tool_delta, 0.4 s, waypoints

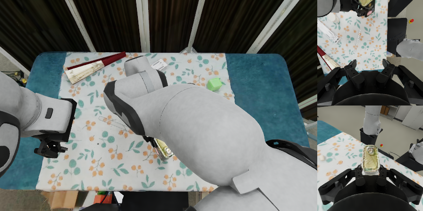R 17 697 132, 26 71 -65, -85 -15 -51, 48. L -257 507 117, 2 100 1, -5 1 -100, 85. Camera 820, 1 93 37, 100 -1 0

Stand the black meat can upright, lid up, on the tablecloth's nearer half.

R480525534496500529460
